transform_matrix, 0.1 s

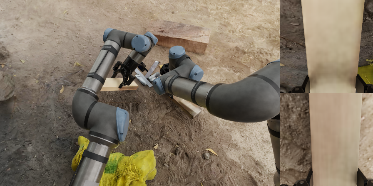R 614 -215 60, -18 -10 -98, 56 -83 -2, 67. L 658 124 144, -44 65 -62, -83 -55 2, 74. Camera 70 -4 1056, 49 0 -87, -4 -100 -2
right matrix: 0.811 0.556 -0.183 0.614 0.547 -0.831 -0.102 -0.215 -0.209 -0.017 -0.978 0.060; gripper: 0.067
left matrix: 0.331 -0.834 -0.442 0.658 -0.527 -0.552 0.647 0.124 -0.783 0.019 -0.622 0.144; gripper: 0.074

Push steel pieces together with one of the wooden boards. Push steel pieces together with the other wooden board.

right matrix: 0.811 0.557 -0.179 0.611 0.548 -0.830 -0.100 -0.217 -0.205 -0.017 -0.979 0.065; gripper: 0.027
left matrix: 0.317 -0.834 -0.452 0.652 -0.523 -0.551 0.650 0.130 -0.791 0.030 -0.611 0.148; gripper: 0.033
